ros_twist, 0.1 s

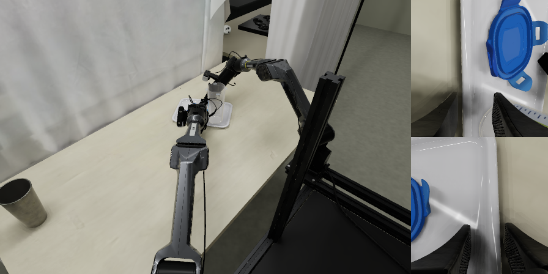R 561 -359 17, 39 44 -81, 55 -82 -18, 29. L 446 -212 28, 44 -52 -73, 39 -63 68, 27. Camera -175 397 715, 52 -53 -67, -72 -70 0

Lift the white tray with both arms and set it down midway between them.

right_twist: {linear: {x: 0.000, y: 0.000, z: 0.000}, angular: {x: 0.07, y: 0.05, z: 0.04}}
right_gripper: {position: 0.021}
left_twist: {linear: {x: -0.005, y: 0.003, z: -0.018}, angular: {x: 0.02, y: 0.02, z: 0.00}}
left_gripper: {position: 0.020}
